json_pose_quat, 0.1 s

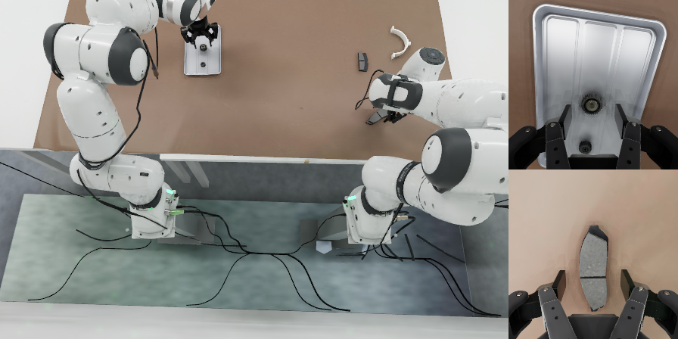R 319 -447 23, 1 -1 -100, -86 -51 0, 66. L 600 245 28, 0 0 -100, 20 -98 1, 58. Camera -230 24 1069, 29 0 -96, 3 -100 1
{"right": {"position": [0.319, -0.447, 0.023], "rotation": [0.004, 0.870, -0.494, 0.008], "gripper": 0.066}, "left": {"position": [0.600, 0.245, 0.028], "rotation": [0.002, 0.995, 0.098, 0.001], "gripper": 0.058}}

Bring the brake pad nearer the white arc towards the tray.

{"right": {"position": [0.320, -0.449, 0.012], "rotation": [0.003, 0.873, -0.487, 0.000]}, "left": {"position": [0.603, 0.246, 0.015], "rotation": [0.003, 0.995, 0.102, 0.001]}}
